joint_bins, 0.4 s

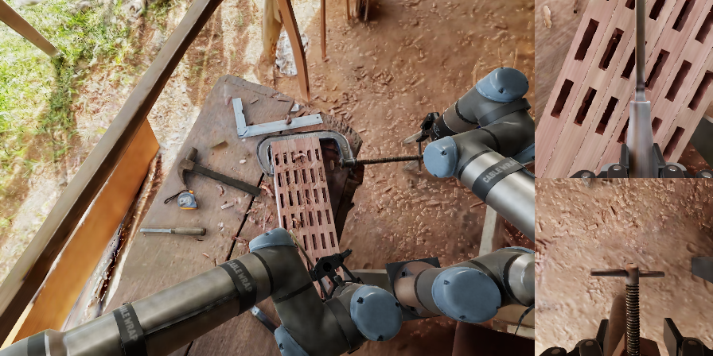R joints -81 -83 -129 -58 90 102, 398 -471 117, 0 0 -100, -100 5 0, 50. L joints -162 -99 -112 -59 90 -97, 27 -115 122, 0 0 -100, 41 -91 0, 22. Camera 113 40 897, 30 -4 -95, -13 -99 0

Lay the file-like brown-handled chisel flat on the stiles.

128 128 128 128 128 128 147 128 126 126 132 128 128 0
